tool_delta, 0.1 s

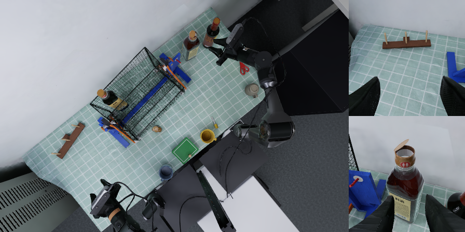R 166 817 336, -72 49 49, 56 -1 83, 32. L -305 785 -262, -69 56 46, 58 5 81, 60. Camera 1085, 0 100 4, 100 0 0

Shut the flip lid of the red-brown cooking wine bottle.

R542502539478506513474 L500500500500500500499
